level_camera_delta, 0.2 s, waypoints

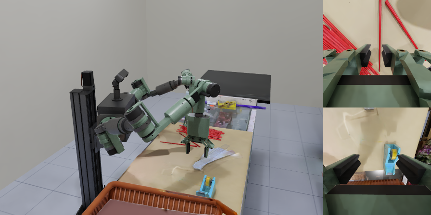R 162 653 1154, 0 100 0, 91 0 -41, 74. L 189 769 1672, -1 100 0, -88 -1 -48, 24. Base. Head 0 41. Camera 835, 0 34 94, 100 0 0

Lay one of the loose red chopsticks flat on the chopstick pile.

R500500500500500500501 L495504494500502500502 B500500499 E500500
